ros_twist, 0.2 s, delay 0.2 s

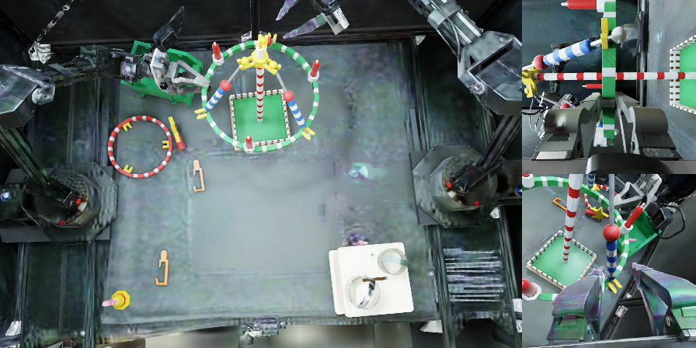R 311 -59 293, -28 75 -59, 74 57 37, 29. L 229 124 186, -25 -97 2, 1 -3 -100, 14. Camera -165 19 1052, 21 -1 -98, -4 -100 0

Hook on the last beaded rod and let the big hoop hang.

right_twist: {linear: {x: 0.000, y: 0.000, z: 0.000}, angular: {x: 0.00, y: 0.00, z: 0.00}}
right_gripper: {position: 0.030}
left_twist: {linear: {x: 0.000, y: 0.000, z: 0.000}, angular: {x: 0.00, y: 0.00, z: 0.00}}
left_gripper: {position: 0.000}
